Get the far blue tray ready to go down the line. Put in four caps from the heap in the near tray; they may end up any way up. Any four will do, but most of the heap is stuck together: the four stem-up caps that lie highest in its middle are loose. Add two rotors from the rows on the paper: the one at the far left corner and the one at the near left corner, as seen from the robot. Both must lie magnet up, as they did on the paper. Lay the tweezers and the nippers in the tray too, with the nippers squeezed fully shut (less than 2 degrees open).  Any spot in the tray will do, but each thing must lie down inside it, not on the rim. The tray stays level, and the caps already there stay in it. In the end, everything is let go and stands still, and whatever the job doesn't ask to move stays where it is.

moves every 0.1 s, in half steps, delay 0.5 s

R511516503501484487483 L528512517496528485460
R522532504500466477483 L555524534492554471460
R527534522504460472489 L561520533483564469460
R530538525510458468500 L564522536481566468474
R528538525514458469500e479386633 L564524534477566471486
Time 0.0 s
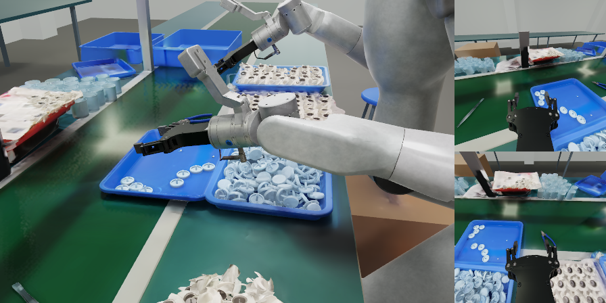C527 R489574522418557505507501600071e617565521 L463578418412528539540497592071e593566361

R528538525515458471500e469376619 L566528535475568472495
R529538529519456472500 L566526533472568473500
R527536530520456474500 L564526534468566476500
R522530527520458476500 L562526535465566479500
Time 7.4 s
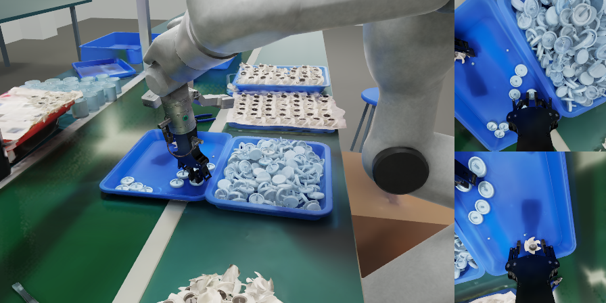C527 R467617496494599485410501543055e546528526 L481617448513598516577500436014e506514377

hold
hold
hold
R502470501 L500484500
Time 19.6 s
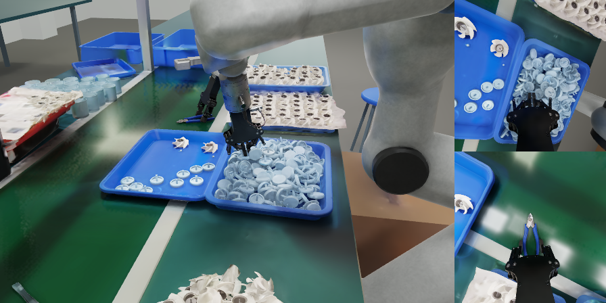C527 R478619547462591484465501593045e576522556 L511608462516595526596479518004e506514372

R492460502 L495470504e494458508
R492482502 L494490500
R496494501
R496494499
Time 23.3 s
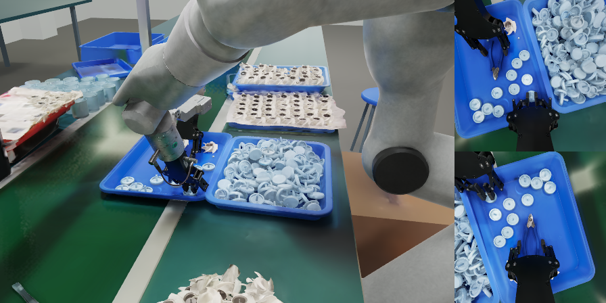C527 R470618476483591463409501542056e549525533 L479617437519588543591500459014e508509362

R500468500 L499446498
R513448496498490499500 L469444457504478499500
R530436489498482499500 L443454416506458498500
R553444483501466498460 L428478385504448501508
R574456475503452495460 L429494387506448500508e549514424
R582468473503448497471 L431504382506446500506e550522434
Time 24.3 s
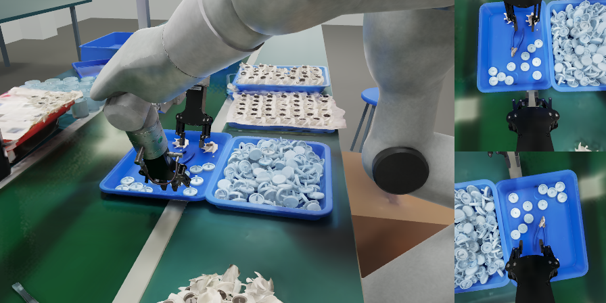C527 R482605472496592461402504519025e549517538 L467606417504587549600500491020e516505346

R588478467505448496500 L430506376505446503500e527522478
R584486466503458497500 L432508376503446503500e522526483
R575494471501468498500 L432508378505446503500
R559504479501482498500 L441506394503454503500
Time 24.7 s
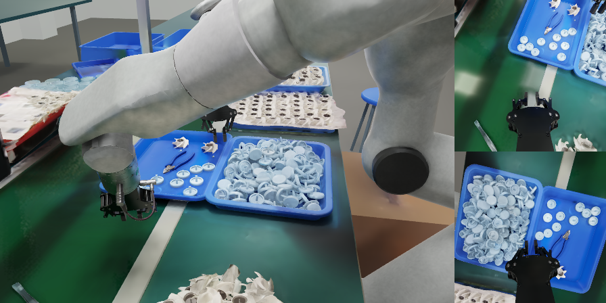C527 R500600466513592464402506480016e549511539 L452607393484584551596500530021e524508337

R541508484500494500500e497488497 L451506408501460504500
R519506493e498488499 L474504453502480501500
R504500501 L494502485
hold
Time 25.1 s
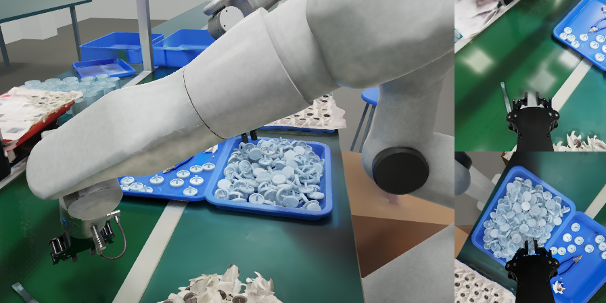C527 R518598459525593473413509451016e547508538 L436608365462582543574500567021e528512334

hold
hold
R496514495 L484522502500496500500
R495528489498498501500 L470546504500492500500
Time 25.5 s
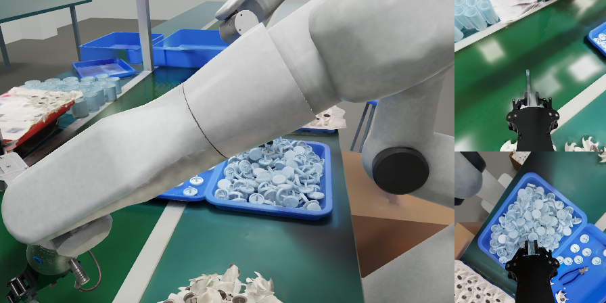C527 R522599457526593473414509450016e547507538 L432609357456581538565500576021e528514334

R501534489 L476550511
R506532492 L484540511
R507526494 L488526508
R505520495 L491518507
R503514497500500500494 L496510501500500500495
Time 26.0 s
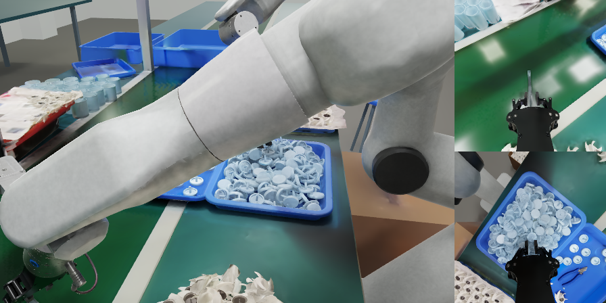C527 R521601456525593473414508449016e546508537 L428613357455581537563500578021e526516337

R503510497500500500494e494496493 L500508500500500500495
R502506499499500498487e494494493 L499504498500500500480
R498502501500498500491 L500502500500500500483
L500500500500500500490
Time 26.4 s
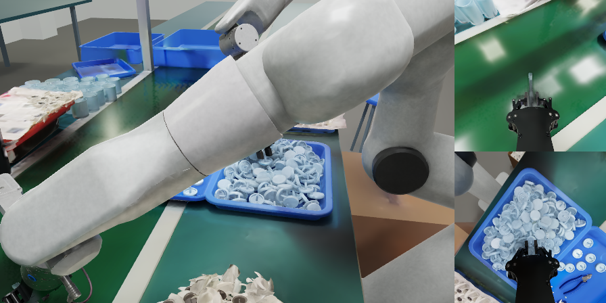C527 R522607455525593473415508449016e545510535 L426619359455581537563500578021e522522344

L500500500500500500490
L500500500500500500490
R499478502 L499478498
R499458502 L499456498
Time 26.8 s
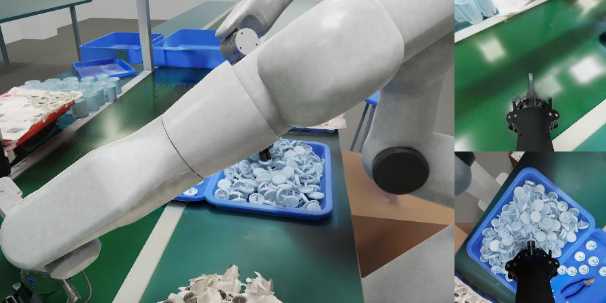C527 R522608455526593472415508449003e545510534 L426620359455581537563500578011e521523345

R495448504 L497444497
R495450504 L499446498
R496470501 L500468500
R496490501 L498488499
hold
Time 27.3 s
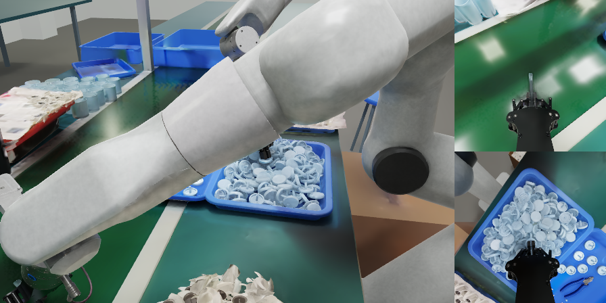C527 R523604455526593473415509448003e545508535 L426616359455581537563499578011e522520343

hold
hold
R488494510 L508500537500508500490
R473490516 L518500578500516500490
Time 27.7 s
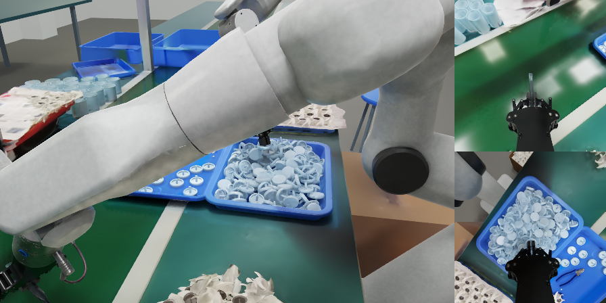C527 R522598455526593473415508448003e545505536 L426609359455581537563499578011e524515339

R450496529503516503498 L524498616500522500490
R436504537505528505498 L528498627500524500490
R425512544507540509498 L528496637502528499490
R420518548509548510498 L530498635502528499490
R422524549510550507498 L528498636501526502490e484518525
R422526547510552507498 L530498635500526500490e482522532
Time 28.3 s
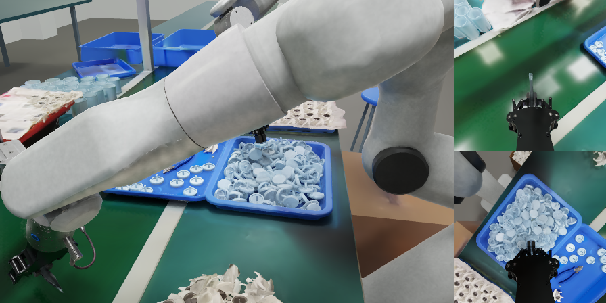C527 R515597459523593472412508454004e546505537 L429609376459581542571500570011e522515340

R428534545510548506498 L531498639504526499490
R433542542509546504498 L530498637502528499490
R453550526507532502498 L530498637500528500490
R477554513504518501498 L528496636500526500490
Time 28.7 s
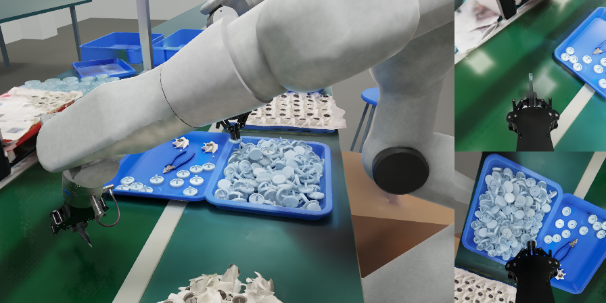C527 R501600468509596473402505482004e547506538 L434609400467582547582501557011e519515344

R492546502502508499498 L527498632500526500490
R501534498 L527498632501528502490e477524581
R503524497 L527500634501528502490e482528590
R502520499 L530504637501524498490
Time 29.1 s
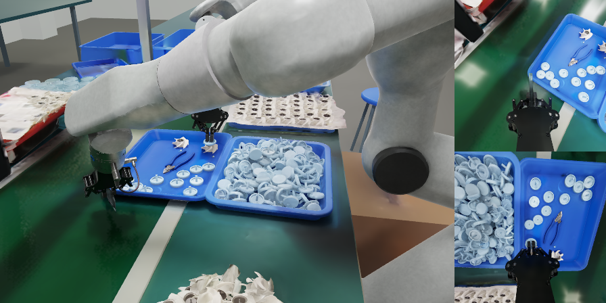C527 R486608476498598479401501514004e547511536 L440608428477581554592500540011e514518354

R500516500 L524524606502518499490
R502512499 L515540575500514500490
R501508498500500500514 L509546531498506499490
R501506498500498500512 L503534512
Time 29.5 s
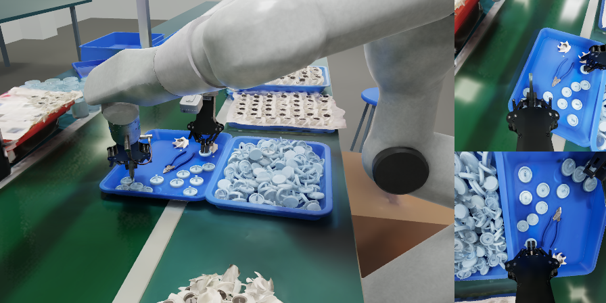C527 R485615477497598479402501518004e546515534 L446608455488581557598500521011e509522371

R499504498500498500508 L499526496
L502520499
L502510499500502500514
L502506499500502500512
